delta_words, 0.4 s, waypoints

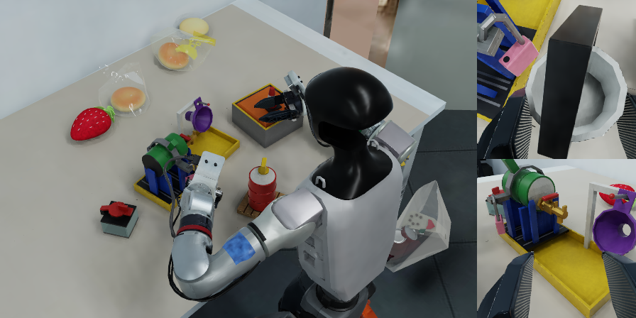R 55 950 1085, -97 7 -23, -23 2 97, 43. L -71 990 873, 11 64 76, 95 17 -28, 46. Camera 1089, 0 72 70, 100 0 0

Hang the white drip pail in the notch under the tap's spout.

R right 0 open 1 L right 32 up 2 away 144 tipnear 2 ccw 25 tipright 2 close 11
